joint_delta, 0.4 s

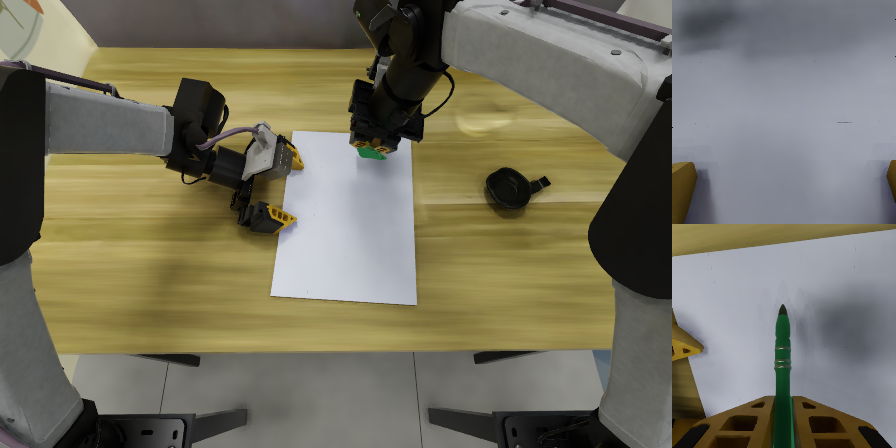R joints 29 128 111 -61 -10 38, 409 -38 79, 9 26 -96, -13 -95 -27, 7. L joints -12 126 72 -24 59 76, 364 80 13, -6 -85 -52, -100 8 -1, 94. Camera 62 14 539, 42 -1 -91, -1 -100 1

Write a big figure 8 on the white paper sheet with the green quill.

R511536536490508534493 L505510484502463503500
